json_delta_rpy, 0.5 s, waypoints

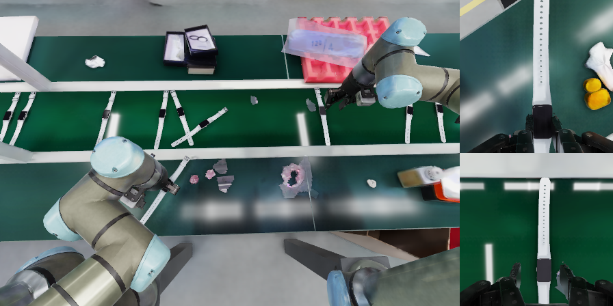R 616 -345 77, 0 0 -100, 0 100 0, 50. L 333 273 73, 0 0 -100, 53 85 0, 23. Camera 229 78 709, 31 -2 -95, -3 -100 2

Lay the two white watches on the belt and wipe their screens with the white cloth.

{"right": {"position": {"x": -69.2, "y": -60.7, "z": 6.4}, "grip": 0.56}, "left": {"position": {"x": -0.2, "y": 0.0, "z": 0.0}, "rotation": {"roll": 0.1, "pitch": 0.0, "yaw": 0.0}, "grip": 0.00}}
